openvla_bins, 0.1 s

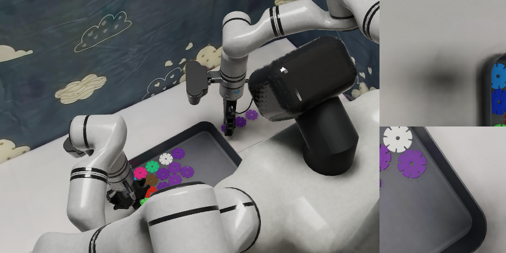R 96 -2 1225, 1 57 82, -3 -82 57, 29. L -122 172 1084, 11 49 86, 83 -52 19, 3. Camera 1019, 0 -57 -82

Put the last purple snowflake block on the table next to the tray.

128 127 127 128 128 128 166 128 128 128 128 128 128 127
